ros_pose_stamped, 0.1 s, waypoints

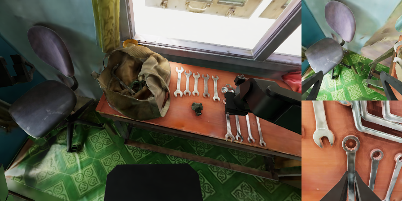R 443 -294 19, 6 -2 -100, -22 -98 0, 11. L 491 412 210, 75 16 -65, 21 -98 0, 99. Base. Camera 219 25 501, 50 -2 -87, -2 -100 1
right_pose: {position: {x: 0.4433, y: -0.2938, z: 0.0193}, orientation: {x: 0.993, y: -0.110, z: 0.030, w: 0.005}}
right_gripper: {position: 0.0113}
left_pose: {position: {x: 0.4907, y: 0.4120, z: 0.2103}, orientation: {x: -0.902, y: -0.097, z: -0.418, w: 0.045}}
left_gripper: {position: 0.0994}
base: {forward: 0.0000, left: 0.0000, turn_left: 0.000}

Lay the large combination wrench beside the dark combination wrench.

right_pose: {position: {x: 0.4398, y: -0.2917, z: 0.0161}, orientation: {x: 0.994, y: -0.108, z: 0.031, w: 0.003}}
right_gripper: {position: 0.0000}
left_pose: {position: {x: 0.4912, y: 0.4125, z: 0.2107}, orientation: {x: -0.902, y: -0.104, z: -0.416, w: 0.047}}
left_gripper: {position: 0.0993}
base: {forward: -0.0001, left: 0.0000, turn_left: 0.001}
